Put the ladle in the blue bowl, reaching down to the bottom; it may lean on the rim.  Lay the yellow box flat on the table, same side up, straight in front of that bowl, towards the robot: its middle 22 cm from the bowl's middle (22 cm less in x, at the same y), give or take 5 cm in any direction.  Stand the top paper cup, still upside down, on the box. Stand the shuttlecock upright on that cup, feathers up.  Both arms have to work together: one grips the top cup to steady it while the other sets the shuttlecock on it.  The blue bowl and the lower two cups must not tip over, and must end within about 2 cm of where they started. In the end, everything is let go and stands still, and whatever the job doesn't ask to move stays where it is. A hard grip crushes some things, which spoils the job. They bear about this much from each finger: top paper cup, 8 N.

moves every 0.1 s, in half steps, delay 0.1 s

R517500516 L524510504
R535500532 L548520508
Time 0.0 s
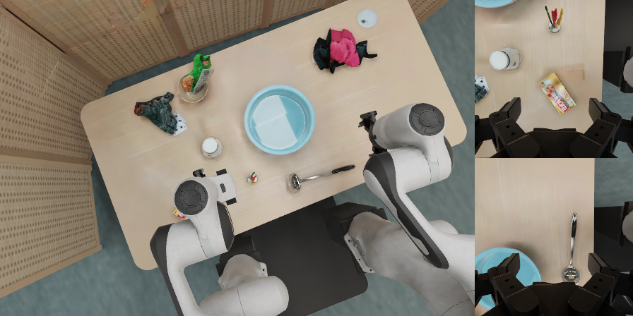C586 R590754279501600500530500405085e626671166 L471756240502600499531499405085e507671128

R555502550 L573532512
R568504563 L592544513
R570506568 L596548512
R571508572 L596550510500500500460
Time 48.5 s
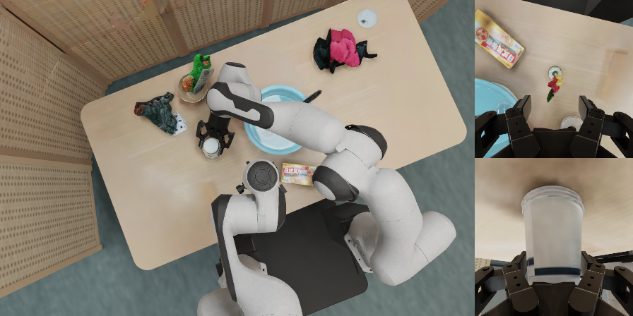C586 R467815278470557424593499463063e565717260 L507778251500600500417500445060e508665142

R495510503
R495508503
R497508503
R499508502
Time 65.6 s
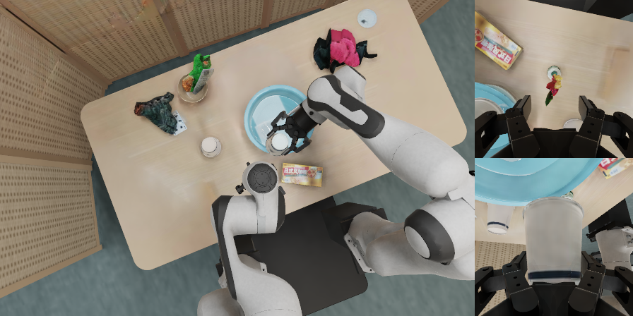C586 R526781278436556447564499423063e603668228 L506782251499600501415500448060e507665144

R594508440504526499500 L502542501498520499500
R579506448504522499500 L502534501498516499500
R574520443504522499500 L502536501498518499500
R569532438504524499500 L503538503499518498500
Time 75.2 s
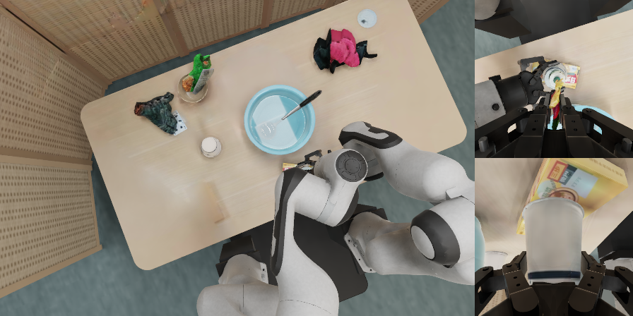C586 R551813254422557474531500405063e606667227 L554768254500600498400500492010e506663154

L505514505
L505512505
L505512505
L505512503
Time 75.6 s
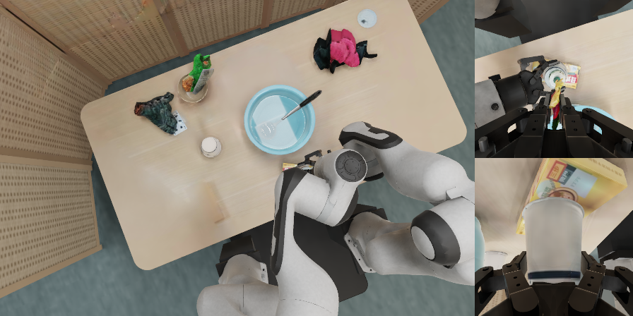C586 R551813254422557475531500405063e606667227 L555768254500600498400500492010e506663154

L502510501
L502506501
hold
hold
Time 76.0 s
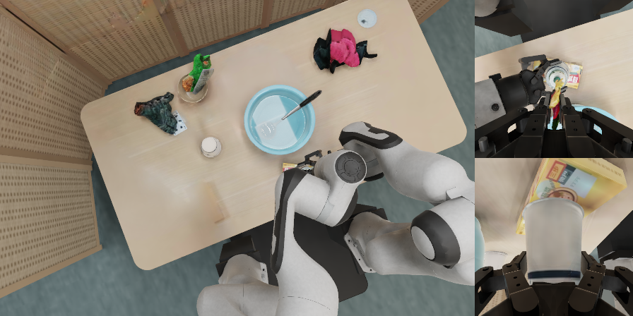C586 R551813254422557474531500405063e606667227 L556770255501600499400501491010e506663155

L497500503
L497500503
L497500503
L496500501
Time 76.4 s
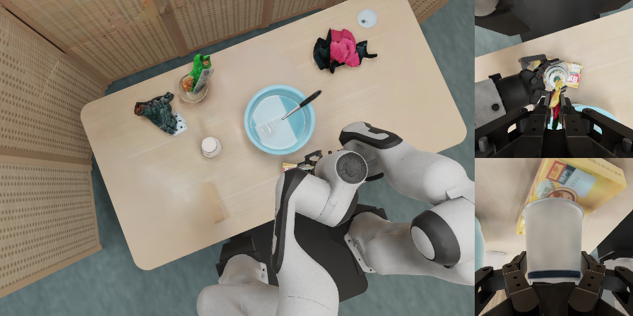C586 R551813254422557474531500405063e606667227 L555770255500600500400500492010e506663155

hold
hold
hold
hold
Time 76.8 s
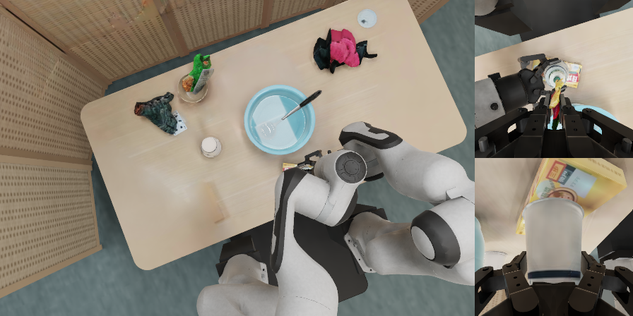C586 R551813254422557474531500405063e606667227 L555770255500600500400500492010e506663155

hold
L500500500500502500540
L500500500500502500540
L500500500500502500540
L500498500500502500540
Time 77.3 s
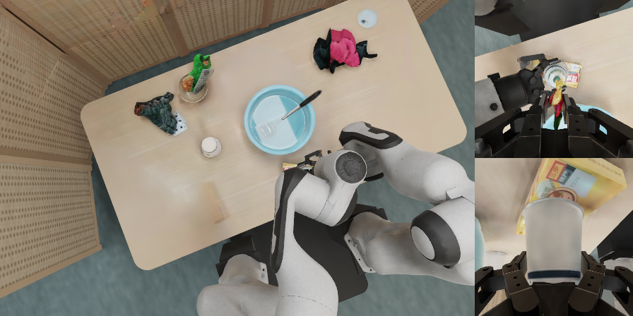C586 R551813254422557474531500405063e606667227 L555770255500600499400500492024e506663155

L500496500502500499537
L500496500502500499528
L500496500502500499520
L500496500502500499511
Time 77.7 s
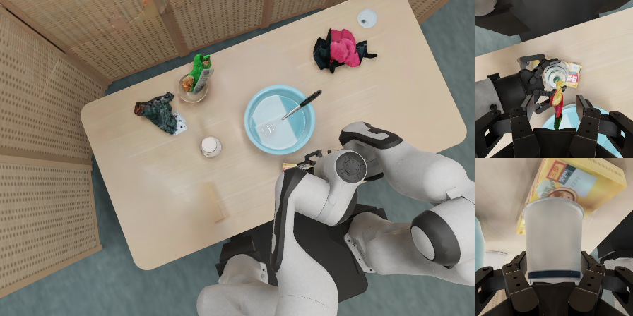C586 R551813254422557475531500405063e606667227 L555770255500600499400500492058e506663155

hold
hold
hold
hold
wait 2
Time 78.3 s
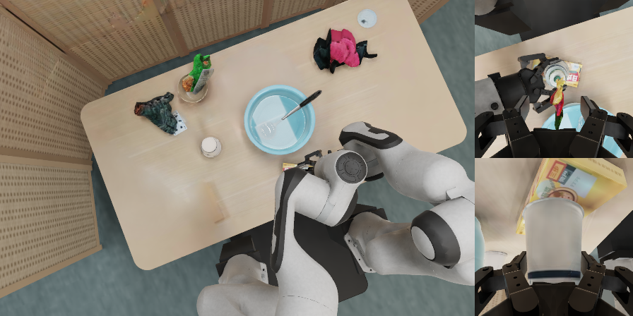C586 R551813254422557475531500405063e606667227 L555770255500600500400500492065e506663155

hold
hold
L499482498
L501462498
R500500500500500500522 L501432498
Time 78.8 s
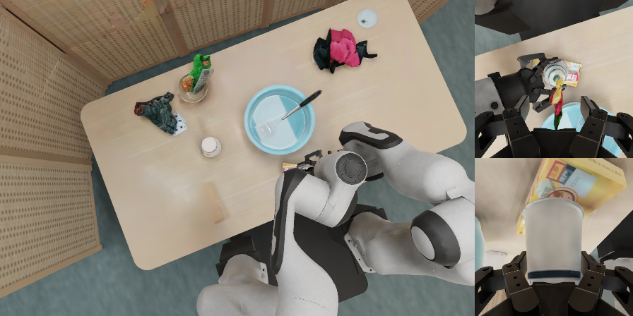C586 R551813254422557475531500405063e606667227 L555769255500600501400500492065e506663154

R500500500500500500522 L503410497
R500500500500500500519 L503418497
R500500500500500500510 L505412497
L505410495
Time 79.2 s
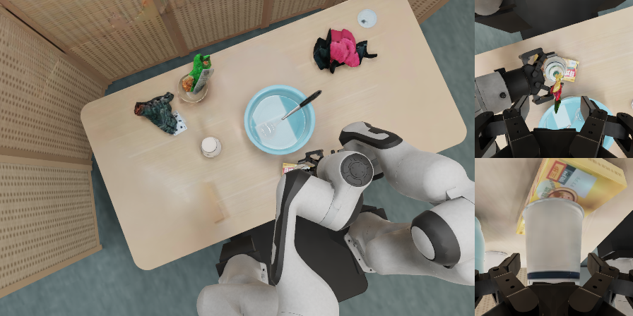C586 R551813254422557475531500405084e606667227 L554759255500600502400500491065e505664149

L505432497494502500500
L506440498494502500500
L506448498494502500500
R516488504 L504464499494502500500
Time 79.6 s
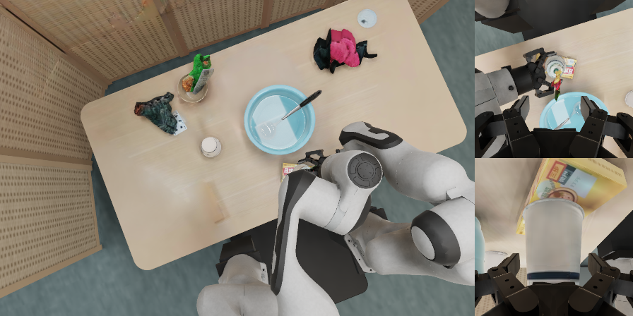C586 R551813254422557475531500405085e606667227 L555749255500600503400500491065e505664146

R532476510 L504476499494502500500
R552460517 L501486498494502500500
R563448520 L501492498494502500500
R558450516 L503494497494502500500
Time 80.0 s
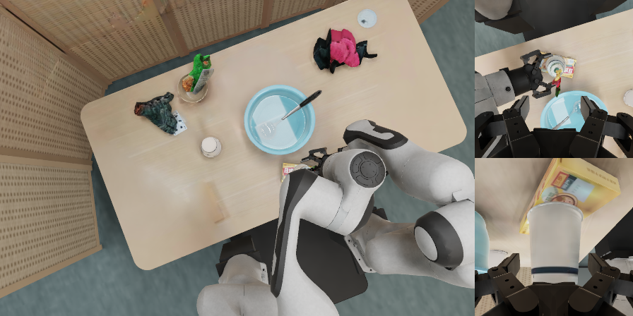C586 R555811256423558474533501406085e608666225 L555746255500600502400500491065e505664146

R552454509 L503494497
R544460503 L504494499
R539464498 L504496501
R533470500 L505500503
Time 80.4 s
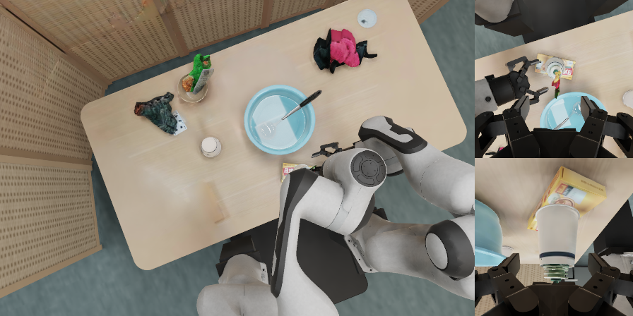C586 R563805259422557475532502405085e612664218 L555745254500600501400500492065e505664146

R526476497 L503502503
R522480496 L503504503
R519484495 L501504504
R517484495 L501502502
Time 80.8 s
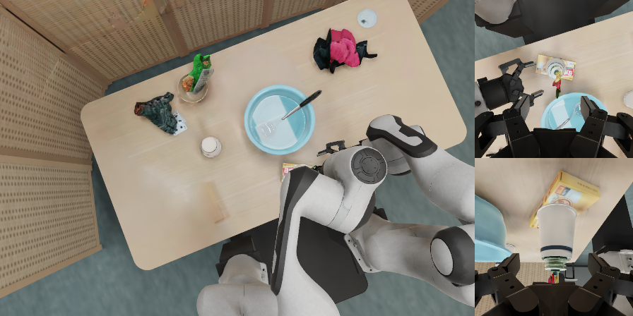C586 R567802260422557475532502405085e614663214 L555745255500600499400500492065e505664147

R518484497
R518484497
R516486498
R512490497
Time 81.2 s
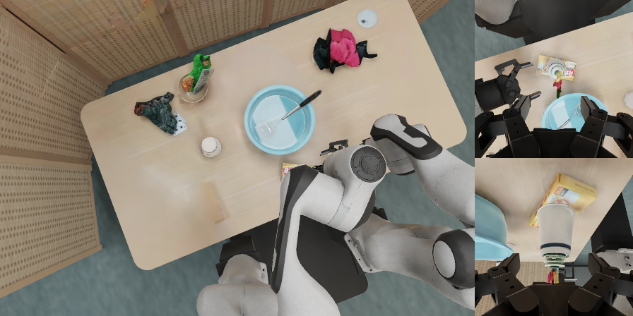C586 R569800261422557475532502405085e615663212 L555745255500600499400500492065e505664148

R507494494
R504496493
R504498493
R502498493
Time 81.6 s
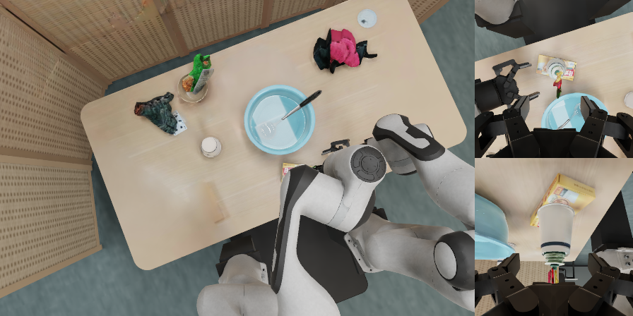C586 R570799261422557475532501405085e615663211 L555745255500600499400500492065e505664148

R503498495
hold
hold
hold
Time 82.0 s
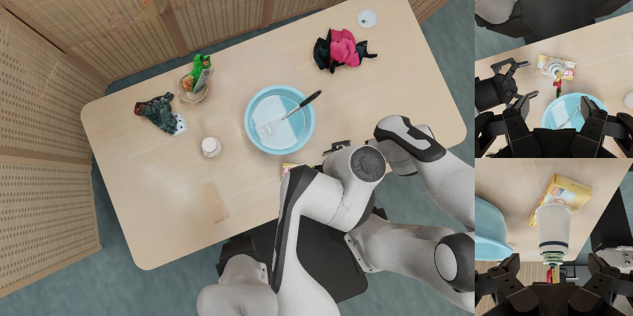C586 R570799260422557475531500405085e616663210 L555745255500600499400500492065e505664148

hold
hold
hold
hold
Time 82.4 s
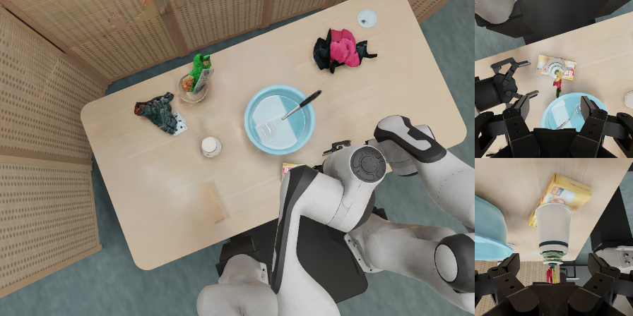C586 R570799260422557475531500405085e616663210 L555745255500600499400500492065e505664147

hold
hold
hold
hold
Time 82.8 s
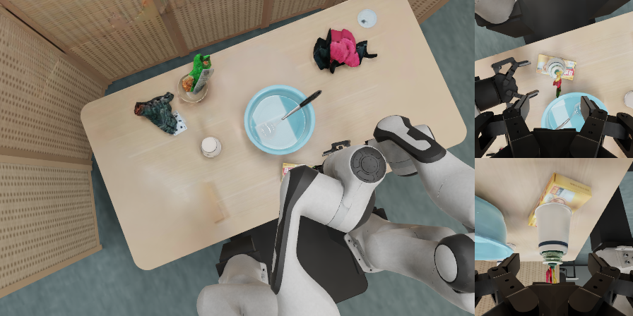C586 R570799260422557475531500405085e616663210 L555745255500600499400500492065e505664147

hold
hold
hold
hold
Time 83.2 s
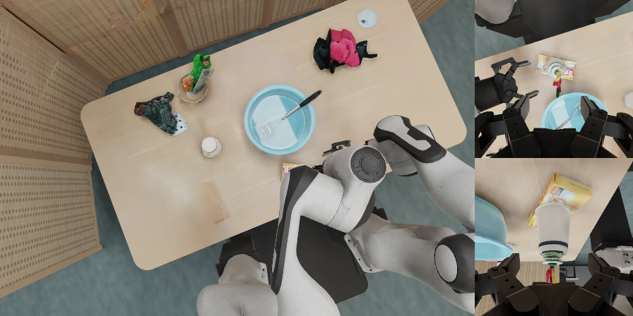C586 R570799260422557475531500405085e616663210 L555745255500600499400500492065e505664147

done
